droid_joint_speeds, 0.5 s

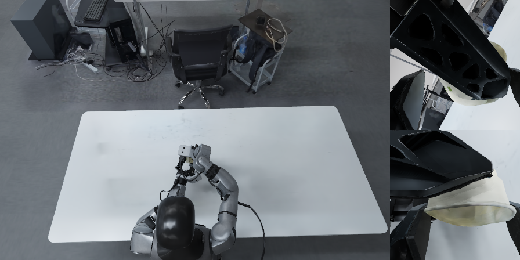R joints -86 -27 48 18 -7 67 73, 381 -38 162, 28 25 -93, 94 -26 22, 67. L joints -34 16 -47 -11 37 41 11, 373 -21 167, 94 -32 6, -11 -49 -87, 80. Camera -105 -48 1196, 53 0 -85, -1 -100 -1

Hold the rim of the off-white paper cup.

[0.00, 0.00, 0.00, 0.00, 0.00, 0.00, 0.00, 0.20, -0.05, -0.04, 0.02, 0.10, -0.02, -0.04, 0.02, 0.06]
